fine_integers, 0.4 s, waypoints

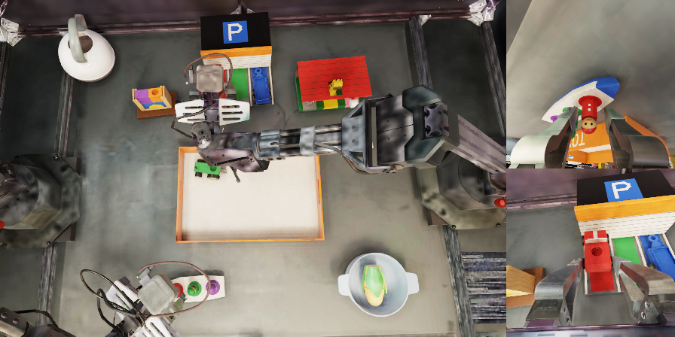R 238 67 50, 86 3 -52, 0 -100 -5, 42. L -199 158 37, 34 -39 -86, 71 70 -4, 31. Camera -108 -17 725, 22 1 -98, -4 -100 -2
23760,6727,5003,-26933,350,-15204,4176,-19910,15803,3659,10049,24438,-3247,3072

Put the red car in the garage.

23678,6274,2233,-27130,76,-15349,3118,-19911,15803,3654,10044,24434,-3223,3124
